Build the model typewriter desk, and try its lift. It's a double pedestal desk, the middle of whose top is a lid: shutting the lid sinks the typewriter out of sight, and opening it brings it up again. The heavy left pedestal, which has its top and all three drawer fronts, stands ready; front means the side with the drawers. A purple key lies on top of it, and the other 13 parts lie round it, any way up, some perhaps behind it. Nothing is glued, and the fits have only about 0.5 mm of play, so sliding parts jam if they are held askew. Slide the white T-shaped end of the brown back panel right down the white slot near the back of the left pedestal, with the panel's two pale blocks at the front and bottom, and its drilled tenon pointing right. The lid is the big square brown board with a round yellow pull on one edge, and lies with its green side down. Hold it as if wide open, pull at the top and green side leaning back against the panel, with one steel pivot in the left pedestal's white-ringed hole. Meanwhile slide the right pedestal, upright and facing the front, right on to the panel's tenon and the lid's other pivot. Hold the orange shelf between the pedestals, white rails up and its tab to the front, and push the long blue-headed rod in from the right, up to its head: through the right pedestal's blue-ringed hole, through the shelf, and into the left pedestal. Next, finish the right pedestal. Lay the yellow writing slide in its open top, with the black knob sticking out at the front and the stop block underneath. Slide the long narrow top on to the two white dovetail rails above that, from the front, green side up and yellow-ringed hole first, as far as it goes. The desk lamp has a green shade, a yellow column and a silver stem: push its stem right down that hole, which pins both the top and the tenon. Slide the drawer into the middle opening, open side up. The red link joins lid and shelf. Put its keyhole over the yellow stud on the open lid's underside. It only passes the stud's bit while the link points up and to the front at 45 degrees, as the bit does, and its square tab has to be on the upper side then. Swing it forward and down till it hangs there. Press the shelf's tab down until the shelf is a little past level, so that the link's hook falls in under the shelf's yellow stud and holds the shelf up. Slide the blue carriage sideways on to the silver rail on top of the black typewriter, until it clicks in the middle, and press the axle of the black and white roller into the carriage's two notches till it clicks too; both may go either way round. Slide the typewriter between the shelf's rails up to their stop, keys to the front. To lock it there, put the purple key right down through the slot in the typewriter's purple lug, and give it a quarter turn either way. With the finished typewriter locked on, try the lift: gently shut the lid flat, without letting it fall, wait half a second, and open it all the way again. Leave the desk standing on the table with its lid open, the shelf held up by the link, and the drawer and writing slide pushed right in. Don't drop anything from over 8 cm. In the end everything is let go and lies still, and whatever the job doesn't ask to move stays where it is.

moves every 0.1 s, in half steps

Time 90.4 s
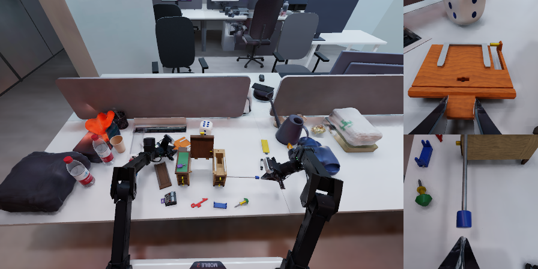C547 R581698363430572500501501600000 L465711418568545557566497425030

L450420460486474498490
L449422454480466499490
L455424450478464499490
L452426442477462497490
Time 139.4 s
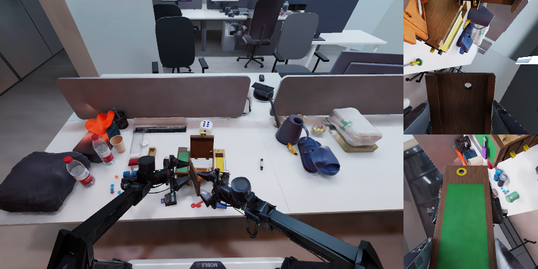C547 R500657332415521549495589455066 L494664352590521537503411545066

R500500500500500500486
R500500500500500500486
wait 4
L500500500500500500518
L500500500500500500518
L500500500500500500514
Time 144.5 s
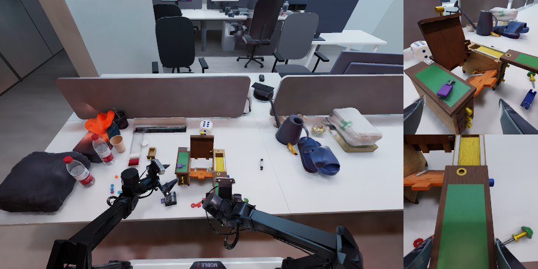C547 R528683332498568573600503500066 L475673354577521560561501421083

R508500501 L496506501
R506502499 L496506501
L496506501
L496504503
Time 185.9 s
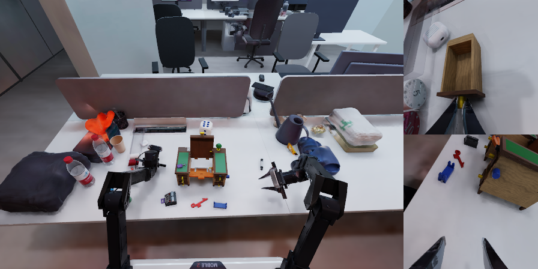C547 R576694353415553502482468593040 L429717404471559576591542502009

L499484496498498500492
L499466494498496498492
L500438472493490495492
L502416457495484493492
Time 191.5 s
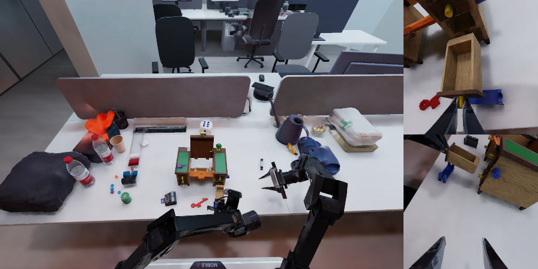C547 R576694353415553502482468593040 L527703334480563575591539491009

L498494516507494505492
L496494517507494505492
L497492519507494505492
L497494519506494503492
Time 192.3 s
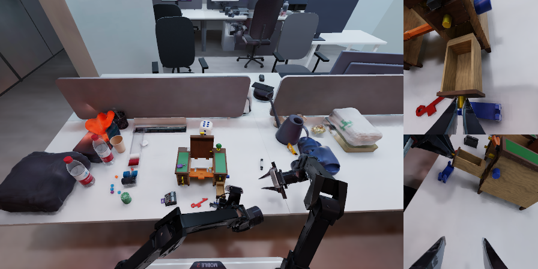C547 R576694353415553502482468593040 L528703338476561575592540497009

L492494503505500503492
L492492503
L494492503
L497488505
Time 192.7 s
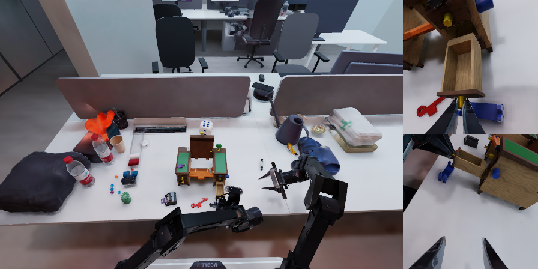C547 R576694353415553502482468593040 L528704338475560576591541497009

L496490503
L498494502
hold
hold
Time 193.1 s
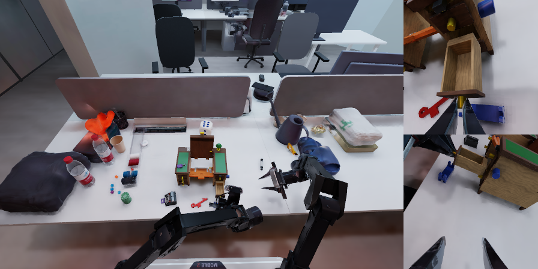C547 R576694353415553502482468593040 L528702338475559576591541498009

hold
L499500506
L500500512502500502492
L500500512
L503500508
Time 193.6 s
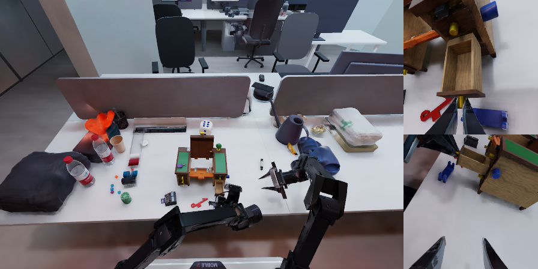C547 R576694353415553502482468593040 L527702340474559577591542498009

L504502501
L504502501
L504504501
L502504500
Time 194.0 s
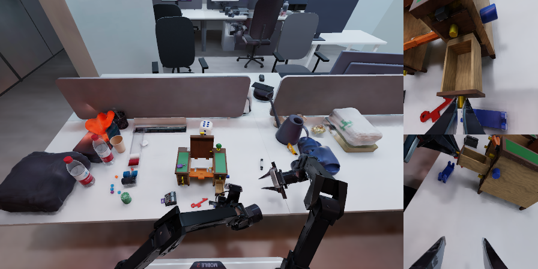C547 R576694353415553502482468593040 L527702340475558577591542498009

L502504500
hold
hold
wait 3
L501500506
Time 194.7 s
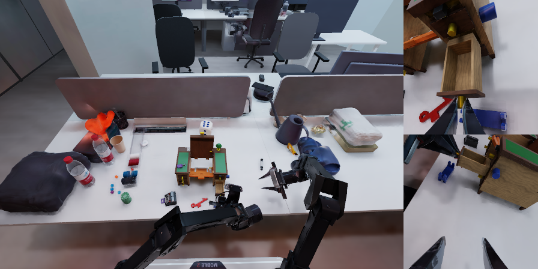C547 R576694353415553502482468593040 L527702340475558577591542498009

L500500512
L500500514
L500500514
L500500514
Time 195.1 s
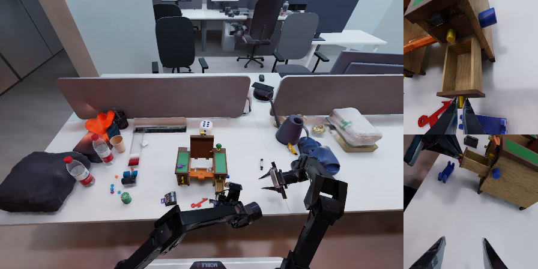C547 R576694353415553502482468593040 L528702342475558577591542498009

L499500510
L499500506
hold
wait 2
L500500514
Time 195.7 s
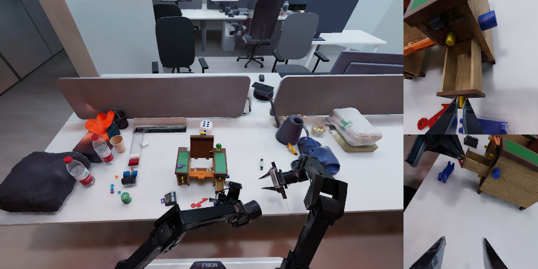C547 R576694353415553502482468593040 L528702343475558577591542498009

L500500526
L501500534
L501500534
L501500534
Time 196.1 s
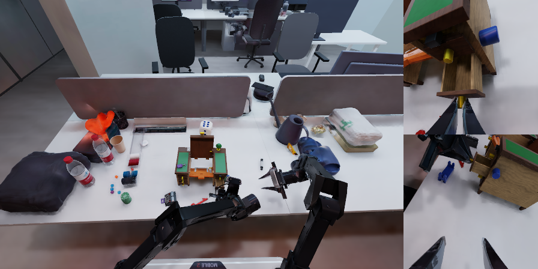C547 R576694353415553502482468593040 L528702349475558577591542498009

L501500534
L500500532
L500500526
L499500522
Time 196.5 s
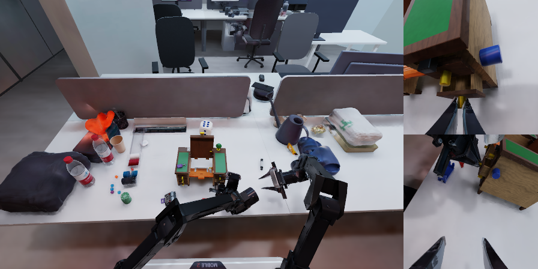C547 R576694353415553502482468593040 L528702355475558577591542498009

L500502512
L500502512
L500500514
L500500516
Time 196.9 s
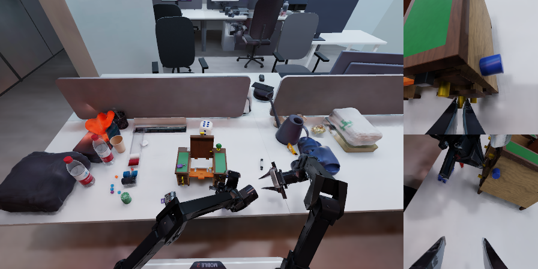C547 R576694353415553502482468593040 L528702357475558577591542498009

L500502514
L500502514
L499500510
L501500504
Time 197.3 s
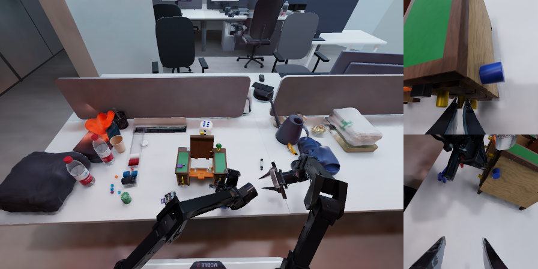C547 R576694353415553502482468593040 L528702359475558577591542498009

L500502502
L501502504
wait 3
L502500502500500498514
L502500502500500498511
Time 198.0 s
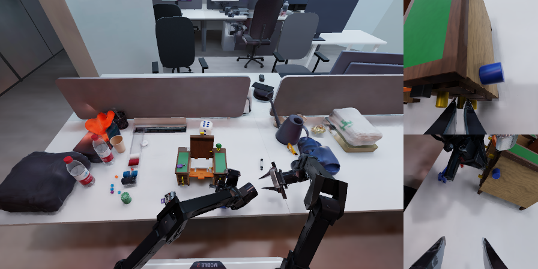C547 R576694353415553502482468593040 L528702359475558577591542498015

L502500500500500498508
hold
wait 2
L506490483
L510478466500500502500
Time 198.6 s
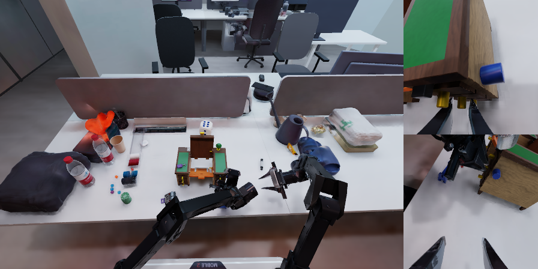C547 R576694353415553502482468593040 L528702359475559577591542498019

L510468452496506503500
L508462442494512501500
R483494496502494500500 L484454446489522495500
R464486491504488499500 L467452448487530492500
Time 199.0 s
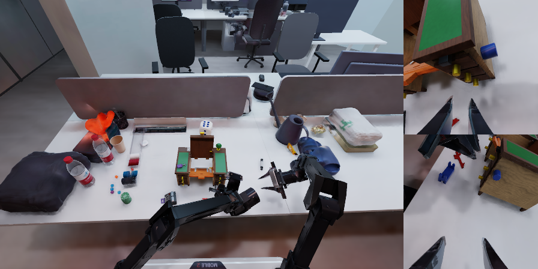C547 R576694353415553501481468593040 L529696350480562576591541491019

R467488492504490499500 L475464467491522493500
R460486489499486496500 L472470476493522493500
R450482487497482492500 L453478470491526495500
R445480485497480490500 L450470473493526493500
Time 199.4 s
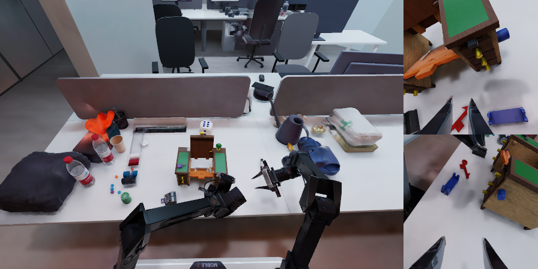C547 R565691351417555492470467590040 L519689344496567574590534474019

R454484486494484487500 L453466478497526490507
R460490487489486481500 L445474479497528490507
R458488486489486477500 L441474480499528492505
R458488486489488475500 L443470482505528491505
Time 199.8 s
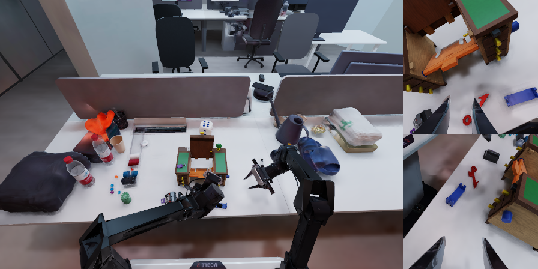C547 R556688349424562481458475587040 L508683340512567573587528460027

R458490486490488473500 L441474480507528493500
R458490486490488473500 L439476482509526493500
R456490486494488473500 L439474484513524494500
R456492486494490473500 L439476484518524496500
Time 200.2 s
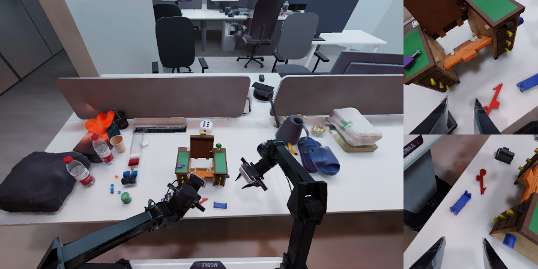C547 R546685347436572472447486584040 L494678337524561575583527451029

R454494486496490472500 L440476486518524496500
R450496487498492472500 L440476488522520497506
R446500487500492470500 L440476488526518500506
R450500491502494471500 L446478487525516503500
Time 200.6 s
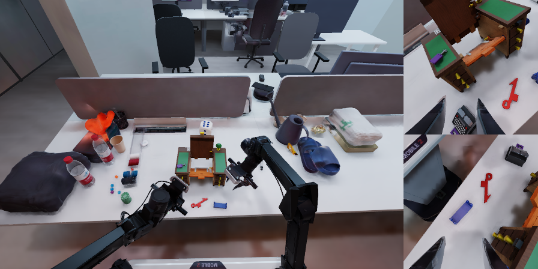C547 R535683344451581469440495580040 L481673335532550580579533448035

R444502490504496469500 L448478489527512504500
R440502488508498469500 L448480489529510506500
R442504490508498471500 L455484492525508507500
R442508492510502472495 L461484493525506509500
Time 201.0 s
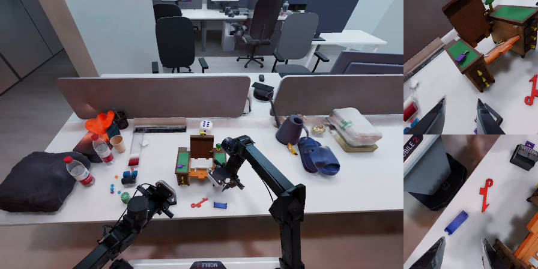C547 R524682341465589470437501577040 L470670334533538586576543451035

R441514494512504472495 L461486493525504509500
R438514492515504474500 L463486493524502511500
R436520493517508475500 L469486494522502511500
R437528497519512477500 L473488496522502511500
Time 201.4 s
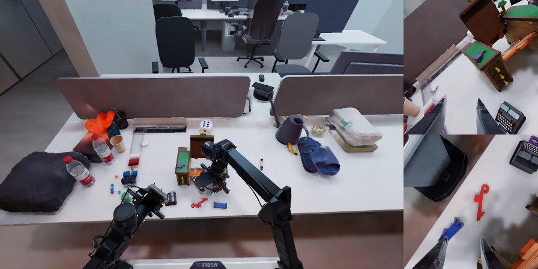C547 R511685338481596479439505579036 L461667333530526592573555461035

R437530499519512479500 L475492497519502509500
R444542502522516481500 L485492496515502508500
R448552503524520483500 L494494497511504507500
R454550504522518487500 L498496498507504505500
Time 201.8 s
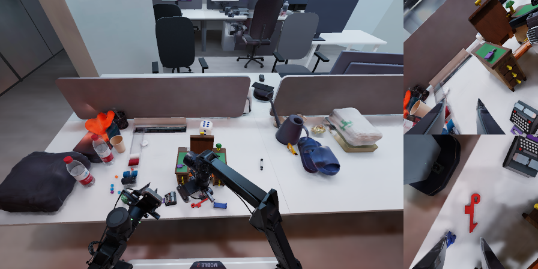C547 R501691335490599489445504583036 L457666333528519594571562467035

R467550507515512492500
R479546509510506497500 L506500497
R486542512506502497500 L506502497
R485534508 L506504499
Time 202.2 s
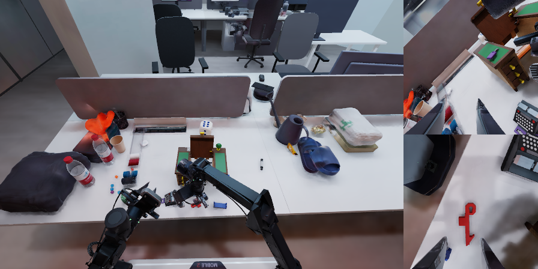C547 R497700335494600494448502586036 L456665333527517595570563468035

R487528506 L508504499
R489520508 L508504499
R491518509 L506502499
R495520509
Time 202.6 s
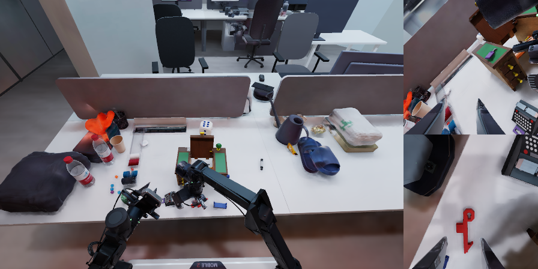C547 R495703335494600494448502586036 L457666333528518594570563467035

R495522507504500497500
R495522507
R495520507
R495514507
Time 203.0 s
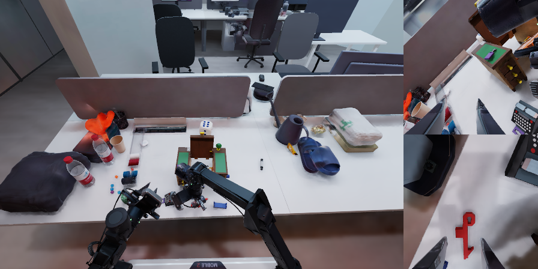C547 R495706334495600494448502586036 L457666333529518594570563467035

R495508509
R497506508
R497506506
R497504508
R497504508
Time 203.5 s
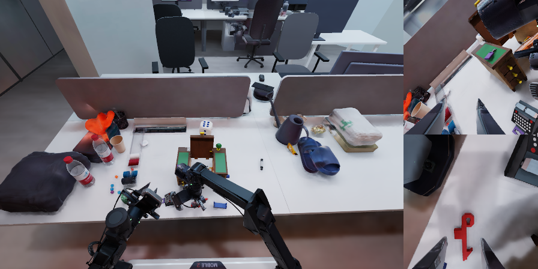C547 R495706335495600495448502586036 L457666333529518594570563467035

R499504506
R499500504
hold
hold
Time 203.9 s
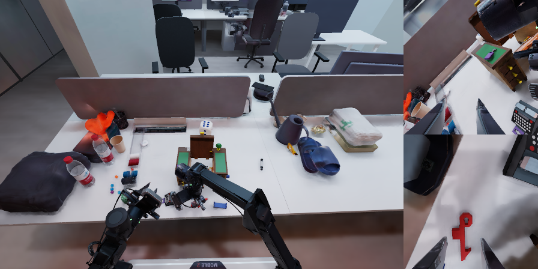C547 R495707335495600496448501586036 L457666333529518594570563467035

hold
R498518500
R498530498
R498530498
R498526498500498500500
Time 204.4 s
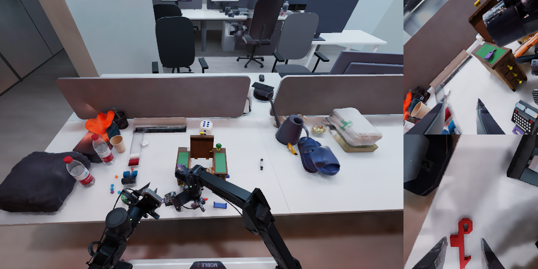C547 R494711335495600496448501585036 L457666333529518594570563467035

R498524500
R498524498
R498518498
R500518498
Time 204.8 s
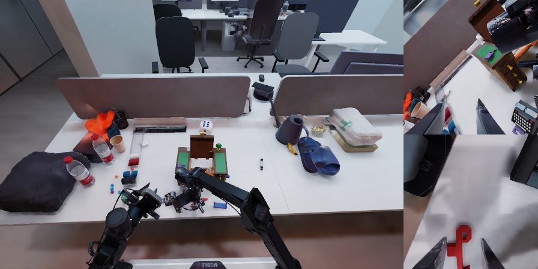C547 R494714335495600496448501585036 L457666333529518594570563467035

R500518498
R500520498
R500516500
R500510500
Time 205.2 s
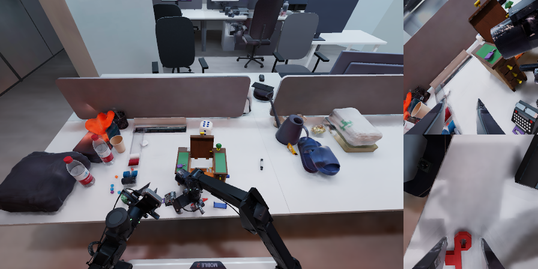C547 R494717335495600496448501585036 L457666333529518594570563467035

R502504498
R502502498
hold
hold
hold
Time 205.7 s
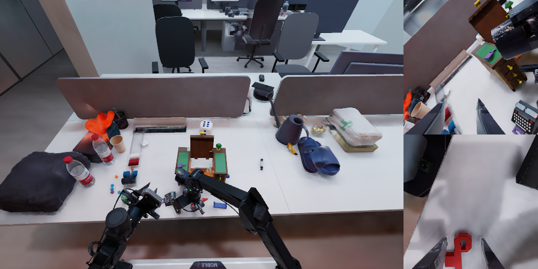C547 R494717335495600496448501585036 L457666333529518594570563467035

R502502500500500500471
R502502500500500500471
R500500500500500500483
R500498500500500500489
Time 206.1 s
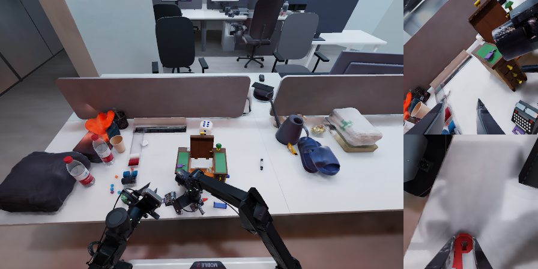C547 R494718335495600496448501585019 L457666333529518594570563467035

R500498500500500500489
R500498500500500500489
R501480492
R504464483
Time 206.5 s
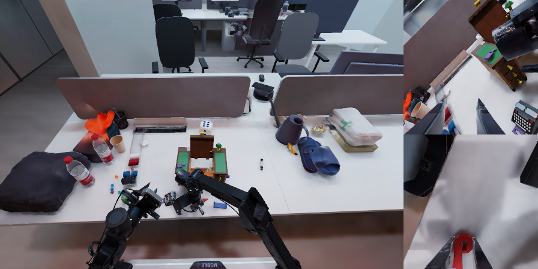C547 R494717334496600495447502585019 L457666333529518594570563467035

R506450473499506504490
R508448469497514506490
R507458475491526509490
R502468484488534514490
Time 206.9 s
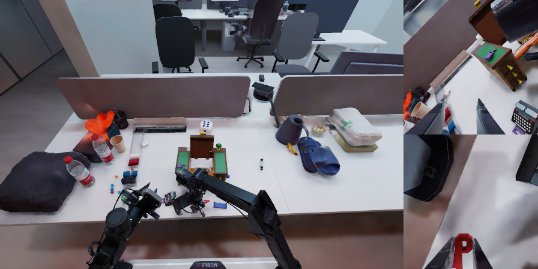C547 R495709330492600495453501589019 L457666333529518594570563467035

R501472492486540514490
R498470498486542516490
R496470501484542516490
R496468501484540516490
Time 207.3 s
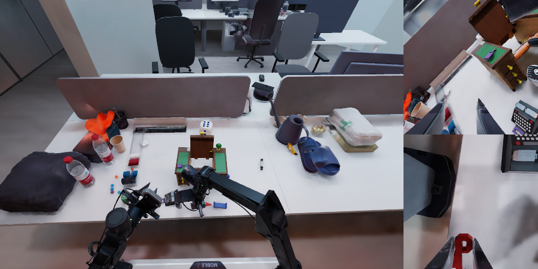C547 R496704329481598490479506598019 L457666333529518594570563467035

R498468500482540517490
R498468500482540517490
R496468503482540517490
R497468505480540515490
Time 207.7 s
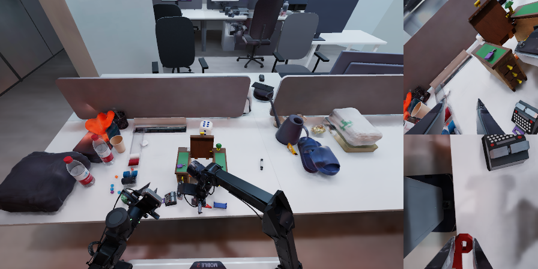C547 R497699330471595486502515599019 L457666333529518594570563467035

R495468505480540515490
R497468506480540515490
R497468506478538517490
R497466506478538517490
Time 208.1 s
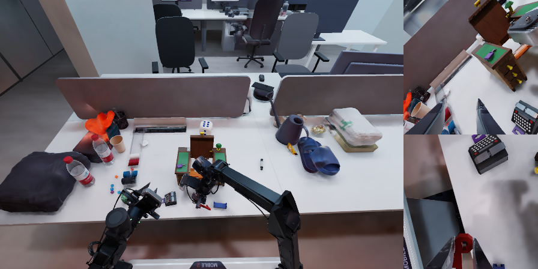C547 R498694331460590484524527593019 L457666333529518594570563467035

R497466506476538517490
R495466507476538517490
R495466509476536515490
R495466511476536515490
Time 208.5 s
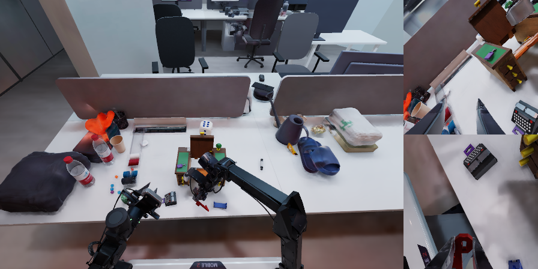C547 R499690333450585483542542580019 L457666333529518594570563467035

R495464511474534516490
R497464510472534518490
R497464510472534518490
R498462512472532518490
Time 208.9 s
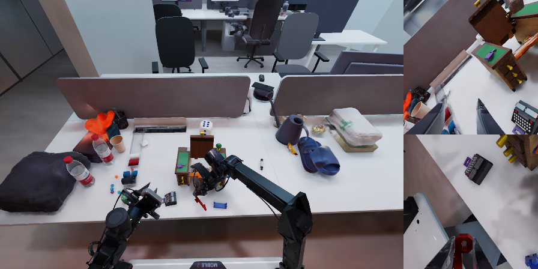C547 R499685334441578482553555564019 L457666333529518594570563467035

R496462513472532518490 L512498498504506501500
R496462513470530516490 L524496499506512503500
R496462513468530517490 L540490497511520505500
R498460512468530518490 L552484495515526506500
